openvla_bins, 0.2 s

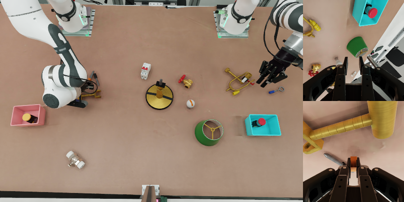R -368 -109 1105, 12 -30 95, -98 -18 7, 13. L 517 -84 892, -45 75 48, 20 61 -76, 28. Camera 1027, 0 -34 -94

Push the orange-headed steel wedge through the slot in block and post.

128 126 123 128 128 128 0 128 128 128 128 128 128 84
